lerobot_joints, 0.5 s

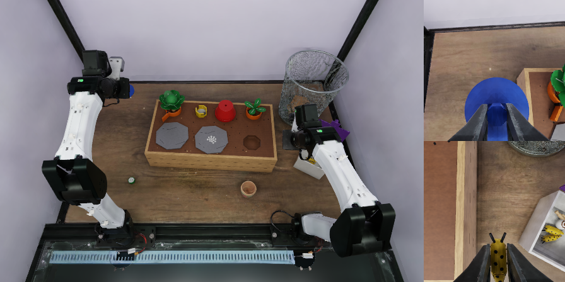R joints 7 69 58 -48 5 6, 297 -285 171, 50 -4 -86, -4 -100 2, 13. L joints 2 96 100 -50 5 5, 450 317 288, 69 -5 -72, -6 -100 0, 15. Camera -177 4 938, 53 0 -85, -1 -100 0
{"right_j1.pos": 6.6, "right_j2.pos": 68.8, "right_j3.pos": 57.8, "right_j4.pos": -48.3, "right_j5.pos": 4.9, "right_j6.pos": 6.5, "right_grip.pos": 14, "left_j1.pos": 2.3, "left_j2.pos": 96.1, "left_j3.pos": 99.8, "left_j4.pos": -50.5, "left_j5.pos": 4.7, "left_j6.pos": 5.0, "left_grip.pos": 16}

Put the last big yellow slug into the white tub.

{"right_j1.pos": -14.7, "right_j2.pos": 70.5, "right_j3.pos": 50.3, "right_j4.pos": -40.8, "right_j5.pos": -9.7, "right_j6.pos": -19.0, "right_grip.pos": 12, "left_j1.pos": 2.3, "left_j2.pos": 96.1, "left_j3.pos": 99.8, "left_j4.pos": -50.5, "left_j5.pos": 4.7, "left_j6.pos": 4.9, "left_grip.pos": 0}
